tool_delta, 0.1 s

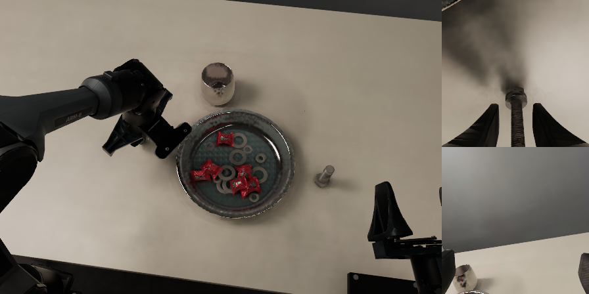R 261 492 160, -7 -4 100, 95 31 8, 100. L -166 704 357, -20 97 14, -64 -2 -77, 27. Camera 741, 0 91 42, 100 0 0

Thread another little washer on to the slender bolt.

R500500500500500500500 L503500490500500500499
